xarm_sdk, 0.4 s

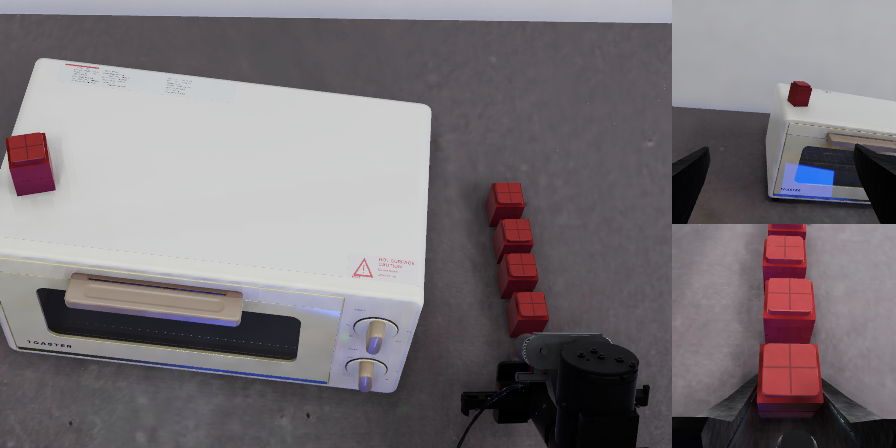R 436 -303 13, 78 0 -62, 0 -100 0, 31. L 244 265 273, 97 -23 -4, -22 -95 20, 93. Camera -2 -6 921, 55 -10 -83, -5 -99 9
right.set_servo_cartesian([435.9, -302.8, 12.6, 179.9, -51.4, 0.1])
right.set_gripper_position(277)
left.set_servo_cartesian([243.8, 264.7, 272.8, 102.0, -78.2, 64.7])
left.set_gripper_position(843)

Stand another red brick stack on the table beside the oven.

right.set_servo_cartesian([435.2, -303.5, 10.4, 179.8, -51.7, -0.3])
right.set_gripper_position(437)
left.set_servo_cartesian([243.7, 264.7, 273.0, 101.8, -78.2, 64.9])
